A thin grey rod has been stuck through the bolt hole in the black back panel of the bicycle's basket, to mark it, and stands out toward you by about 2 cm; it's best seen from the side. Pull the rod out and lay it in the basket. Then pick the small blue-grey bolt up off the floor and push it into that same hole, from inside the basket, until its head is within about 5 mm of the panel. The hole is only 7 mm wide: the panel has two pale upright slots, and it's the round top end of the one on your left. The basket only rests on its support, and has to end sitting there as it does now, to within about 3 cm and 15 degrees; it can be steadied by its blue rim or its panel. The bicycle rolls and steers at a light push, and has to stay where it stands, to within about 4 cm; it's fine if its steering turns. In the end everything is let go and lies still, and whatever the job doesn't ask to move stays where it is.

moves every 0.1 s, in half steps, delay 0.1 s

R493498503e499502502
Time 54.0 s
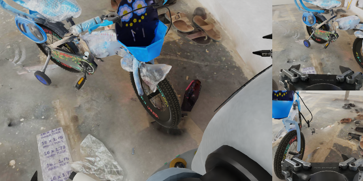C557 R614653401434557549561502579104e669614273 L422653285487558581599501515104e510616179

R475490512504500505500e498508511
R448476525507498512500e496518521
R421464537510498518500e494526534
R397450547512498522500e492532545
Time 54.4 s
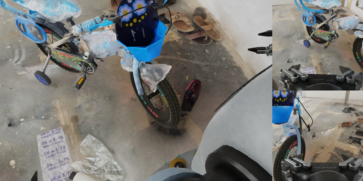C557 R608650404431551551561504579104e668616276 L422653285487558581599501515104e510616179

R377436549514496526500e488536554
R360418549515494529500e485540567
R349404545514494533500e481542576
R339390538512494537500e477540586
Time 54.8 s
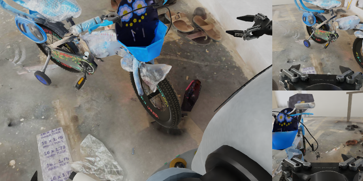C557 R583637415422532554559508580104e666624288 L422653285487558581599501515104e510616179

R335382526508494536500e475536593
R334374513506492535500e473530604
R335372500503490533500e469524609
R341378484499488528500e468516615
